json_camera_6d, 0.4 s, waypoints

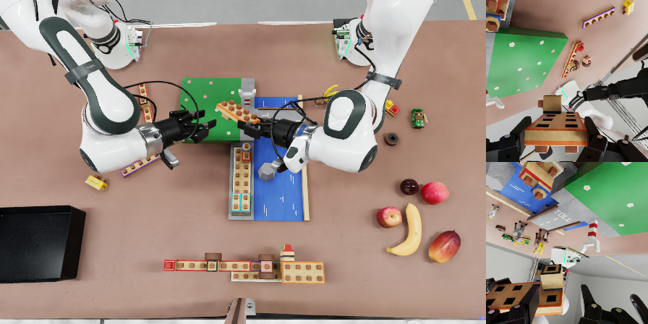R -108 -132 886, 72 -37 59, -67 -59 45, 52. L 14 -117 852, -73 -31 60, -68 26 -69, 64. Camera 1047, -2 -33 -94
{"right": {"position": [-0.108, -0.132, 0.886], "rotation": [-0.181, 0.717, 0.673, -0.669, -0.591, 0.450], "gripper": 0.052}, "left": {"position": [0.014, -0.117, 0.852], "rotation": [-0.058, 0.916, 0.398, -0.676, 0.257, -0.691], "gripper": 0.064}}

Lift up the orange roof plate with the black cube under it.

{"right": {"position": [-0.089, -0.135, 0.892], "rotation": [-0.154, 0.720, 0.676, -0.669, -0.580, 0.465], "gripper": 0.052}, "left": {"position": [0.014, -0.114, 0.859], "rotation": [-0.136, 0.918, 0.372, -0.665, 0.193, -0.721], "gripper": 0.024}}
